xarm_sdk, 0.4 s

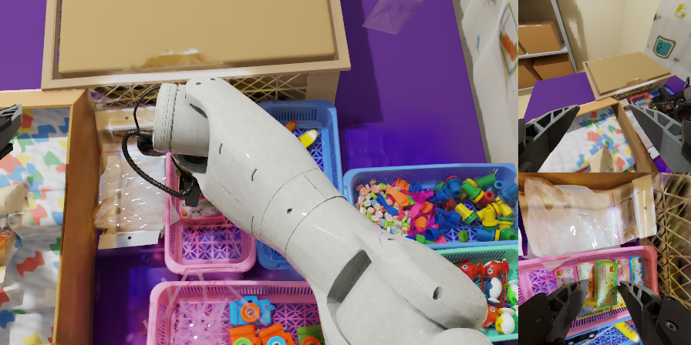R 493 72 71, 23 12 -96, 97 -7 23, 48. L 462 309 288, 78 -21 -59, -24 -97 2, 79. Camera 95 -35 948, 41 2 -91, 5 -100 0
right.set_servo_cartesian([492.9, 72.3, 71.1, 166.8, -7.9, 87.6])
right.set_gripper_position(519)
left.set_servo_cartesian([462.4, 309.5, 287.6, 178.1, -54.2, -12.5])
left.set_gripper_position(850)

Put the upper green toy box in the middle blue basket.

right.set_servo_cartesian([495.8, 74.1, 57.0, 167.4, -7.8, 87.0])
right.set_gripper_position(462)
